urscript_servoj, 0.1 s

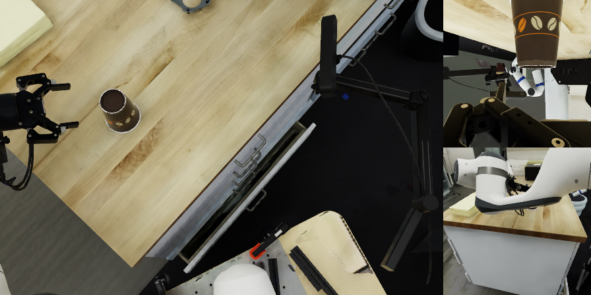R joints 75 73 -75 -76 5 81 104, 573 128 326, -16 -90 -40, 98 -17 0, 87. Camera 139 -9 1207, 23 -11 -97, -44 -90 0
servoj([1.3138, 1.2821, -1.3054, -1.3250, 0.0924, 1.4216, 1.8207])
rq_move(2)

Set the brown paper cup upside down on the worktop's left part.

halt
